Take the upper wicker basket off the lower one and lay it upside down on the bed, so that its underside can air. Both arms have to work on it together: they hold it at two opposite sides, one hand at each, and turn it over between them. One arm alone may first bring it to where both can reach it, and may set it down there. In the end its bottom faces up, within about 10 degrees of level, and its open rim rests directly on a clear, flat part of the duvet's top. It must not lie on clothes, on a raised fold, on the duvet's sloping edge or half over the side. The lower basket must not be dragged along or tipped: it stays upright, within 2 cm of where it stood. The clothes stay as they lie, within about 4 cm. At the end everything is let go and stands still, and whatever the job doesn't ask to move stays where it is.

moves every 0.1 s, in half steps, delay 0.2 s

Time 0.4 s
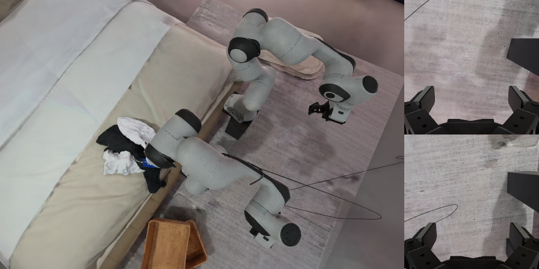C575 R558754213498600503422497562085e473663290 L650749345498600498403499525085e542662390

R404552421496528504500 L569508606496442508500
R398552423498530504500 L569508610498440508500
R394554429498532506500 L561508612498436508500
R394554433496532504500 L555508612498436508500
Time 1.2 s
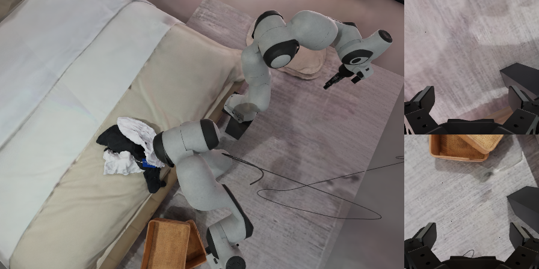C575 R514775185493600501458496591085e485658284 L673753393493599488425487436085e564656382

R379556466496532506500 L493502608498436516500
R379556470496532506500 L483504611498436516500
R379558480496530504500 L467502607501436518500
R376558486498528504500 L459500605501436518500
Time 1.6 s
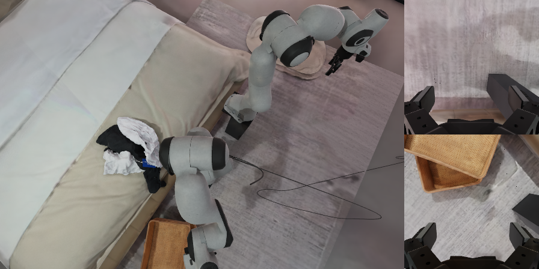C575 R489787178490599501483498598085e490656272 L672753417489598483466480408085e573656383

R376558494498524504500 L445498604501436520500
R378560498498524504500 L441500604501436520500
R396558503498518504500 L443500588501446518500
R410552505498512502500 L448500574502454516500
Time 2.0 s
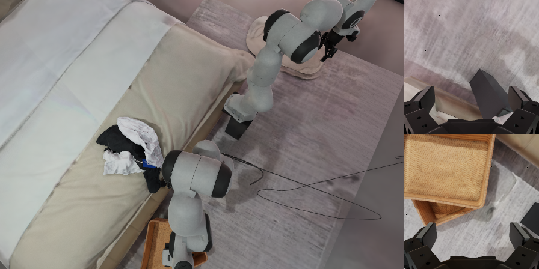C575 R463799177487599502503499600085e492657256 L661753440485596477516480403085e578656386

R440540502498508500500 L461498549502466514500
R456532501498506500500 L469498537500476510500
R482516499 L487498518500488506500
R496504498 L498500506
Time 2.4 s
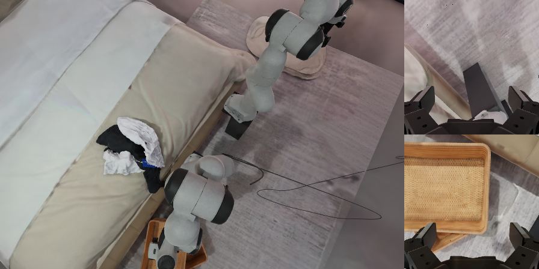C575 R448808178486599502510500599085e494660243 L651753452483595474543484411085e580657388

L504500498
hold
hold
hold
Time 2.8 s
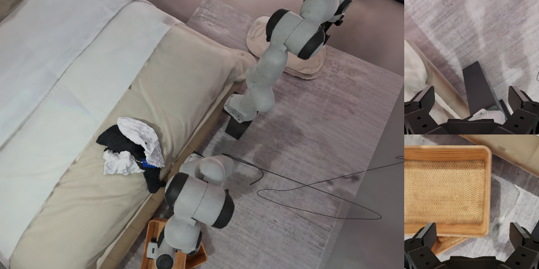C575 R448809178486599501511500599085e494661240 L651753452482595474545484412085e581657389

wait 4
R494526508 L479500523500484506500
R489550518500500498500 L455500545502468510500
R481590531498500494500 L422498576503452518500
R479606535496500492500 L407496587503442524500
R477614533494500490500 L399496589503438528500
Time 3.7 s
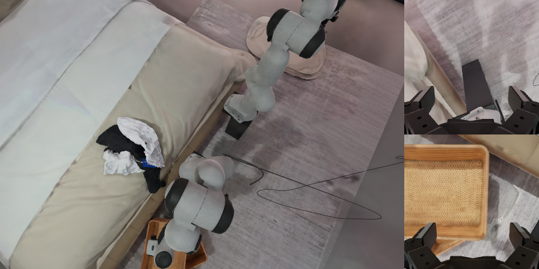C575 R446818182488599502510499599085e490666233 L642753461481594471564490424085e583658391

R477612529494500490500 L403496587505438528500
R481612525494500490500 L400496577505440530500
R481614525496500490500 L396494577505440530500
R488602516496500492500 L408496565505448528500
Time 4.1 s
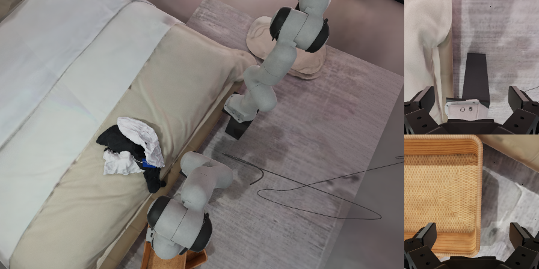C575 R441841190496600499511502599085e473679221 L620753479476590464592509462085e589661397

R490588508 L422496552505456524500
R494562504 L449496534505468518500
R500548502 L461498525502476512500
R500524498 L482498513502488506500
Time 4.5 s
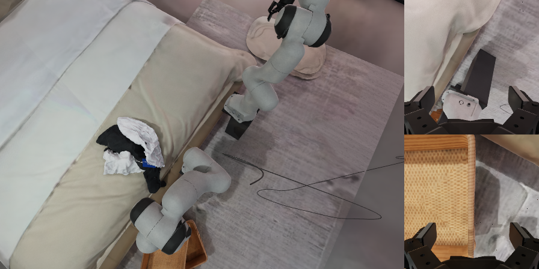C575 R439859193499600497511503599085e457694217 L602752491472587459596528494085e595665404

R500508500 L496500504
L506500498
hold
hold
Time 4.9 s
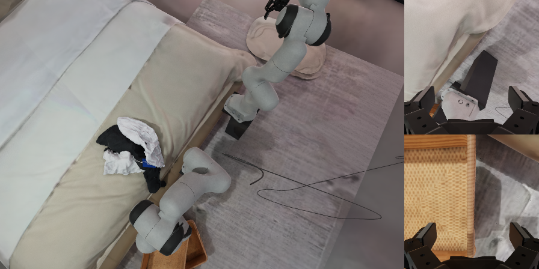C575 R439862192499600497511503599085e455698215 L600752492472587459595531499085e596666406

hold
hold
hold
hold
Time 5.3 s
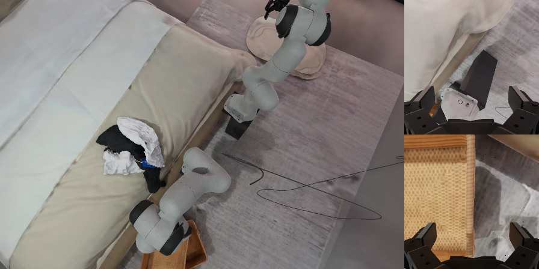C575 R439862193499600497511503599085e455698215 L600752492472587459595530500085e596666406

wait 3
R502528496498502500470 L478498513500488508500
R504554492494502500470 L455498523502476514500
R504586492492502500460 L423498538505462522500
R498594496492502500471 L411498545507454528500
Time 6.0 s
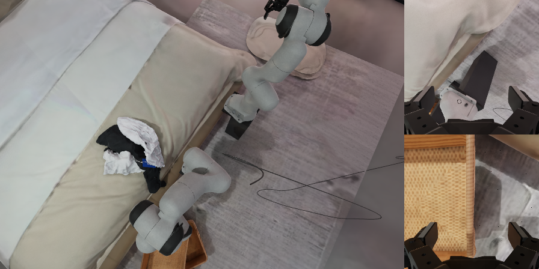C575 R440866192499600495511505599072e452704215 L595752494471586457593535508085e597668408

R496574496496500500468 L407496545505452532500
R496554492498500500478 L411496543505452534500
R498522494500500500460 L411498537507454534500
R498508498500500500468 L409498533509456534500
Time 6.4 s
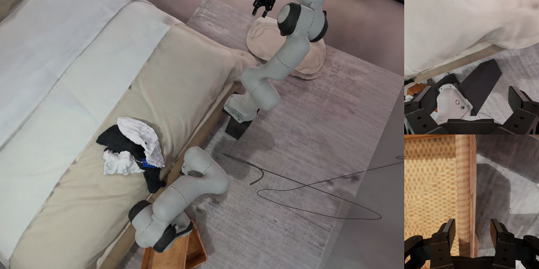C575 R441882192499600492512508599032e446719213 L576752503468581451573554541085e600675418

R500500502502500500470 L407500527509456534500
R498500500502500500478 L407502525509456536500
R498500502502500500488 L409504523509458538500
R498500500500500500490 L409504519509458538500
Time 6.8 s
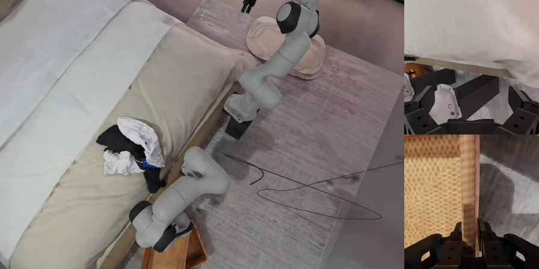C575 R441883191499600492512508599010e446721212 L555752508464576446539565565085e600685429

R498500500500500500490 L408504513509458538500
R498500500500500500490 L406506511511460538500
R498492500 L406508507511462540500
R498486500 L410510505511462540500
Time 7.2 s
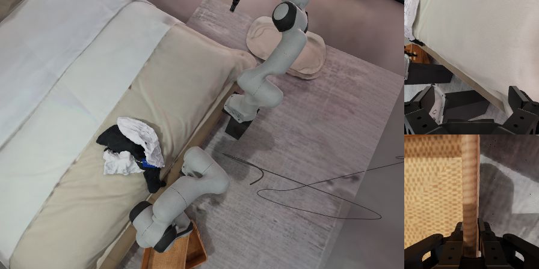C575 R441883191499600492512508599010e446720212 L534753511461569440497565576085e597695439

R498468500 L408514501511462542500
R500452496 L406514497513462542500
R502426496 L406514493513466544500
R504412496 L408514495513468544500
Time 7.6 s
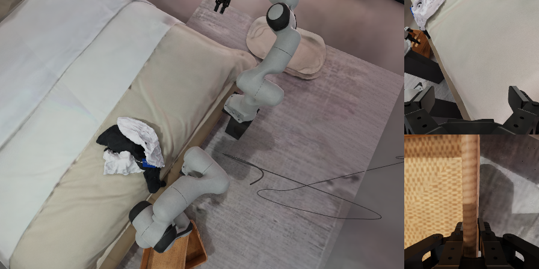C575 R440878192499600493512507599011e448714213 L514755510458562434456550575085e591704446

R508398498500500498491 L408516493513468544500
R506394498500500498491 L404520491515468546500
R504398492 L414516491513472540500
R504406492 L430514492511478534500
